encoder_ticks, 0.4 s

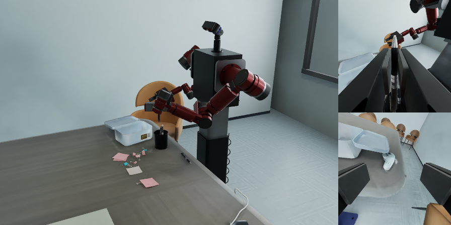R joints 51 -93 77 117 -50 -16 -155, 284 -429 139, 92 0 -38, 11 -96 27, 78. L joints -123 -117 98 -80 -63 102 65, 379 14 278, -34 -92 -21, -94 35 0, 9. Camera 939 1740 890, -32 -88 -34, -94 34 0
2628,993,2922,3381,1481,1872,288,78,652,717,3161,1139,1336,3206,2791,9

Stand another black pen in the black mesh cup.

2628,993,2922,3381,1481,1872,288,78,669,738,3179,1169,1323,3177,2829,0
